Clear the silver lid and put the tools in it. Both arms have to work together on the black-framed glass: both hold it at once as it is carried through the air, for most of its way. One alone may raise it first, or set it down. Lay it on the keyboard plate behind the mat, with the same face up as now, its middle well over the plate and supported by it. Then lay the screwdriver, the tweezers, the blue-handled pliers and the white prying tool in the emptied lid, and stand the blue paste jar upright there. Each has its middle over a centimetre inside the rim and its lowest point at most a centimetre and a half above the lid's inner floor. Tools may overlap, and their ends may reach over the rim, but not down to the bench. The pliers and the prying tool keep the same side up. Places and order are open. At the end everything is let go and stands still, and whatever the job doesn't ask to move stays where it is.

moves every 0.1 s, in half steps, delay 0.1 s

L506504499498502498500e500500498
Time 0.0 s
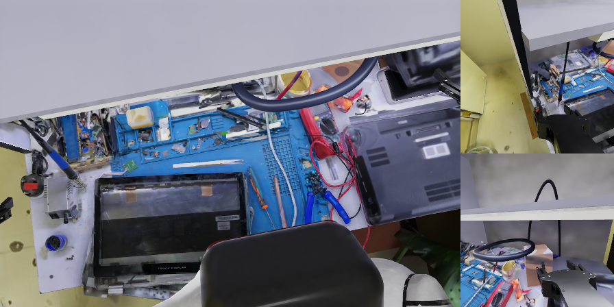C581 R597659319449530581584499554064e600642218 L394657257510581558598502481065e408631185

L523516494496506491500e503500492
L547530486493512482500e507500485
L568542476491518474500e510498477
L590548466490520464500e513498472
L606546456488520455500e516498466
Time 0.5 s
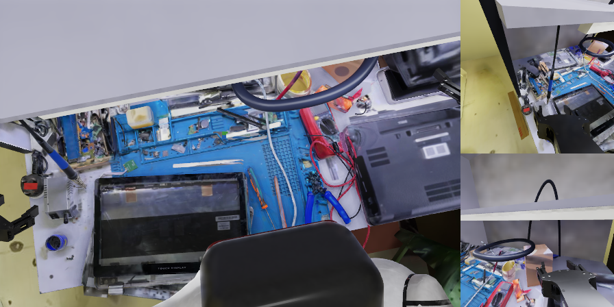C581 R597659319449530581584499554064e600642218 L405664254528581551595486471064e409630182

L617542448487518447500e519494463
L620532445491512441500e522492459
L618520443489504437500e526492456
L612508443490498435500e526490456
L601498448490488435500e528488456
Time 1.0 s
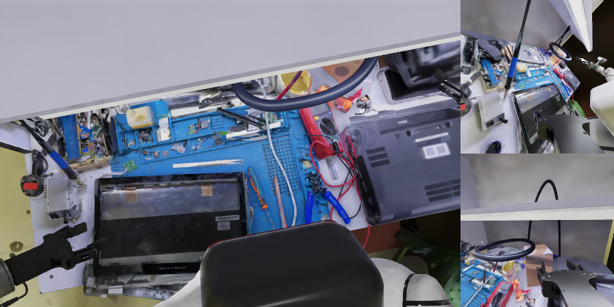C581 R597659319449530581584499554064e600642218 L436673240571559538570439463064e415629172

L586492453488478435500e531486455
L571494458485472438500e532486459
L553500465484466446500e532484461
L538506468482462454500e533484463
L526514468477460461500e533484465
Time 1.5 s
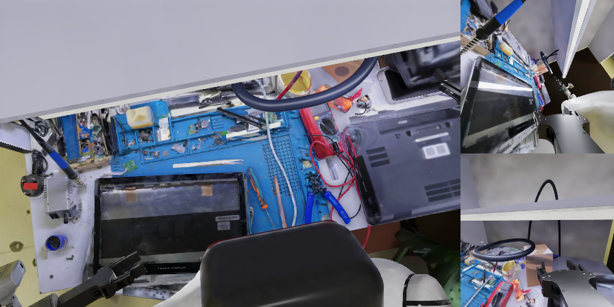C581 R597659319449530581584499554064e600642218 L456672229584521551533407484064e422625162

L518522467476462467500e530484469
L512528466478464476500e525484476
L510530467479470482500e522486480
L508528469480476486500e519490483
L506520477486482489500e514492488
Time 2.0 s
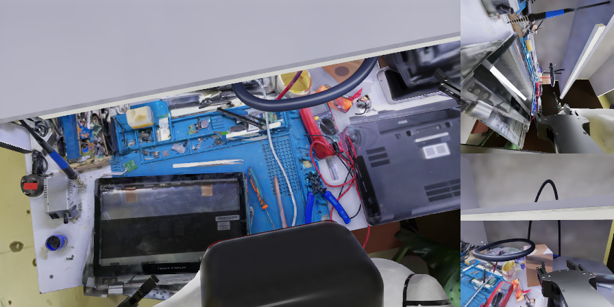C581 R597659319449530581584499554064e600642218 L461679220569514571510401509064e428621155

L503512486491488494500e509496494
L499506496496494499500e505498497
hold
hold
hold
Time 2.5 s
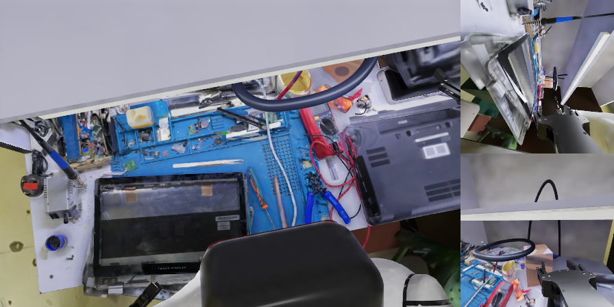C581 R597659319449530581584499554064e599642218 L461681217565516575506401516064e430620154

hold
R478520500493498503479
R453540500487498506479
R445546500484498507486
R444542494482498507500
R443542491482496507500
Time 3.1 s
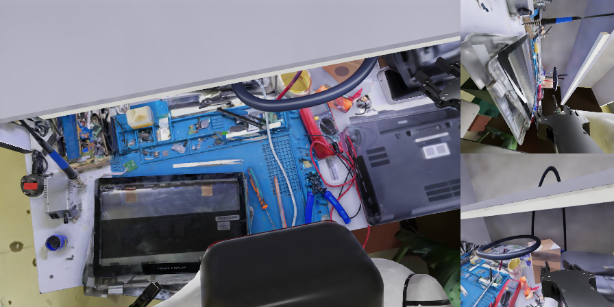C581 R588666318446535577583508555044e596644218 L461681217564516575506401516064e430620154

R441542489482496507500
R463526493487498506500
R460522486487496506500
R447528480482494507500
R438532474480494507500
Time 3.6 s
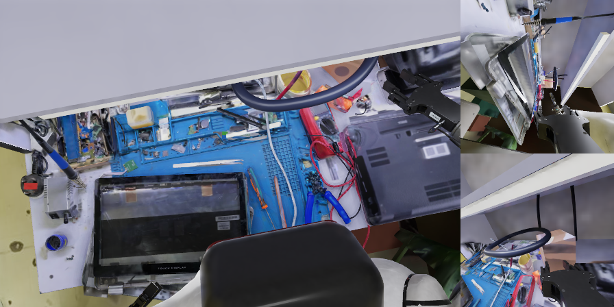C581 R575675315441542569580521556044e592646217 L461681217564516575506401516064e430620154

R461520483487496504500
R459516478485496505500e503496486
R446520472480494507500e505494485
R443522467480492507500
R465514479487496504500
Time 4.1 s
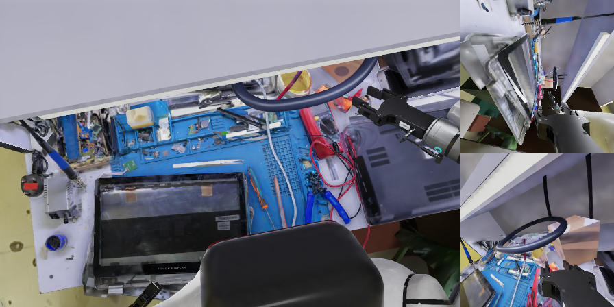C581 R561680309435549558576535555044e591646215 L461681217564516575506401516064e430620154

R462512475485496503500
R450514464480494507500
R439516458479490506500
R464510475487494504500e511492494
R462508475487494504500e516492493
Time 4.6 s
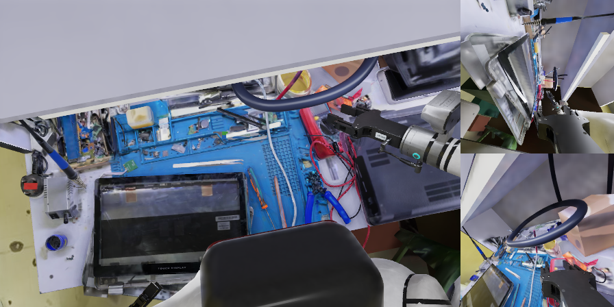C581 R549684301430554546571547552044e589647214 L461681217564516575506401516064e430620154

R458510464481494505500
R445510457479490506500
R466508473487494504500
R464504473489494504500
R452506461480494507500e509496498
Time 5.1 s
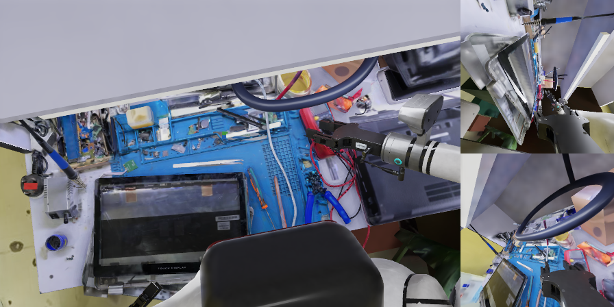C581 R539686293425557535566558548044e591646214 L461681217564516575506401516064e430620154

R442508453478490508500e510496502
R451506454480490507500
R448504452479490506500
R448504452479490506500
R448502452480490507500
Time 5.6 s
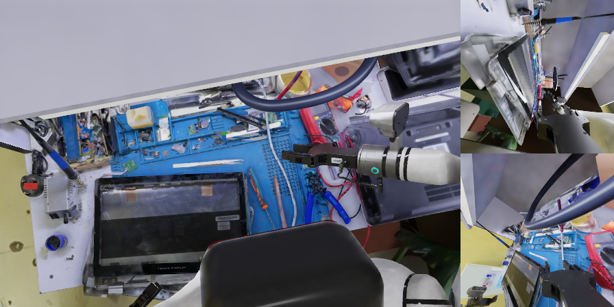C581 R525688281420557517559571540044e591646215 L461681217564516575506401516064e430620154

R448502450480490507500e507498505
R452502452480490507500e511496508
R459502456480492507500
R454502451479492506500
R456500451480490507500
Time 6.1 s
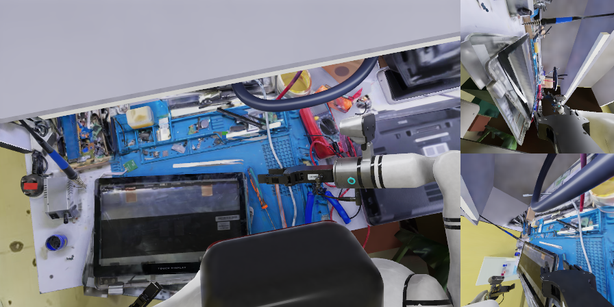C581 R513689268416554500551581530044e591647217 L461681217564516575506401516064e430620154

R458500450482488507500e504500511
R459500446480490507500e508498510
R466500453483492505500
R482500474491494504500
R486500477491494504500
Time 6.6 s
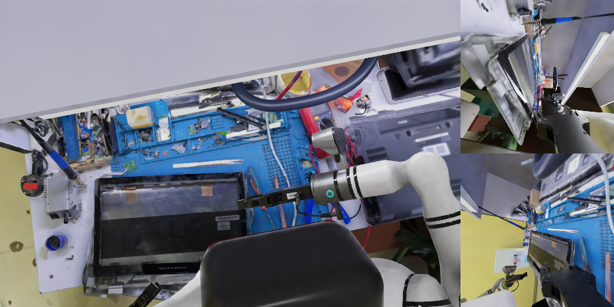C581 R503689256414548485545587520044e590647218 L461681217564516575506401516064e430620154

R485500471489494502500
R483498470491494502500e515496509
R488500475493494503500e518494512
R495502485494496501500
R494502487496498501500
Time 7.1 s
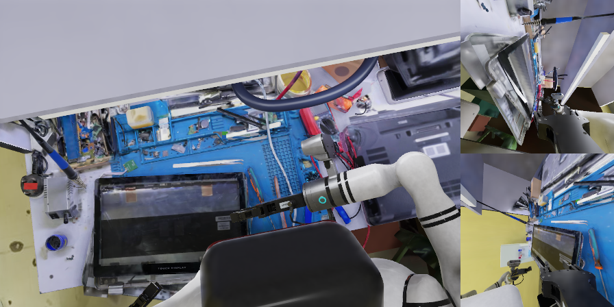C581 R500689250413544477542590516044e591647220 L461681217564516575506401516064e430620154

R492500486495498503500
R493500484495498503500
R493498484496496501500e512496510
R494498487e514494513
hold
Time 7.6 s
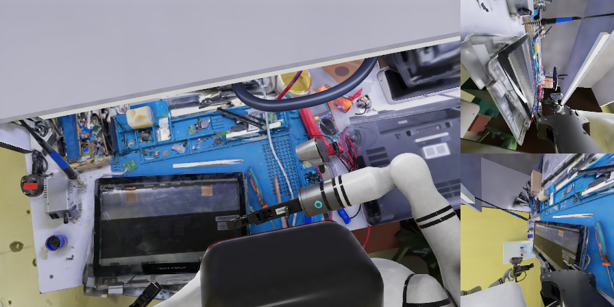C581 R498689246413542473540591513044e591647221 L461681217564516575506401516064e430620154

hold
hold
hold
R495516495499500496500
R491530492501500492500
R491530492504498491500
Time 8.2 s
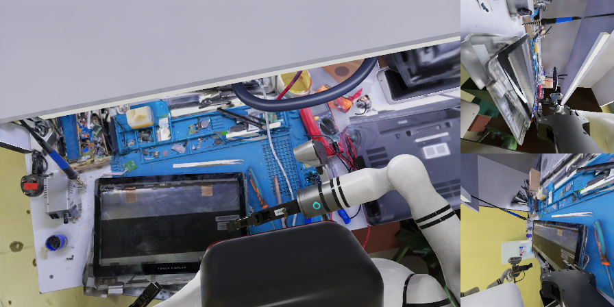C581 R498691245414544473542590513044e592647221 L461681217564516575506401516064e430620154

R492518497501500494500
R494514499503500496500
R494516497e509496508
R497516495501500496500e512496510
R500514500
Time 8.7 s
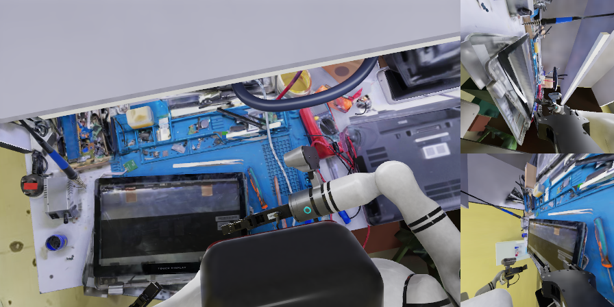C581 R496696244417548473546588515044e592647221 L461681217564516575506401516064e430620154

R500512500
R498512500
R500514500
R502516500
R504514501e509496508
